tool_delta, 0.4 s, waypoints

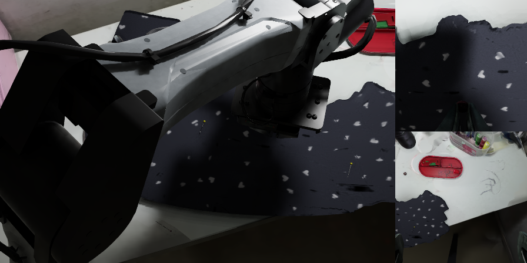R 282 397 272, 0 88 47, 100 0 0, 98. L 36 655 270, -4 100 -4, 97 3 -25, 9. Camera 708, -9 92 38, 100 9 0

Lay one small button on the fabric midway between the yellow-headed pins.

R500500500500500500501 L493501508498504511496
